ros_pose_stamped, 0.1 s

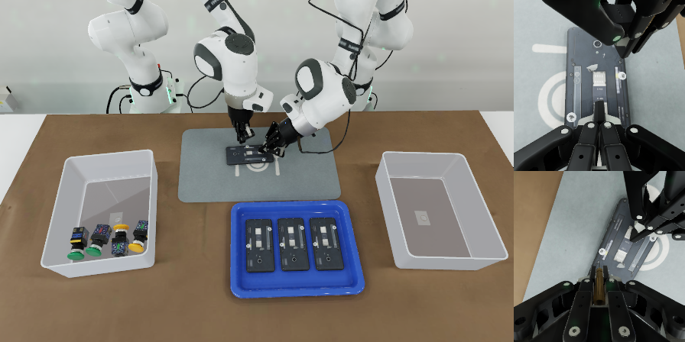R 338 -45 55, -1 -1 -100, 90 44 -1, 11. L 361 23 25, -6 -62 -78, -99 -3 11, 0. Camera 1037 -33 853, -58 3 -81, 3 100 2
right_pose: {position: {x: 0.3377, y: -0.0455, z: 0.0545}, orientation: {x: -0.528, y: -0.849, z: 0.007, w: 0.003}}
right_gripper: {position: 0.0112}
left_pose: {position: {x: 0.3609, y: 0.0232, z: 0.0254}, orientation: {x: 0.690, y: -0.644, z: 0.199, w: 0.264}}
left_gripper: {position: 0.0000}

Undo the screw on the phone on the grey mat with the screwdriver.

right_pose: {position: {x: 0.3358, y: -0.0448, z: 0.0592}, orientation: {x: -0.529, y: -0.848, z: 0.005, w: 0.006}}
right_gripper: {position: 0.0000}
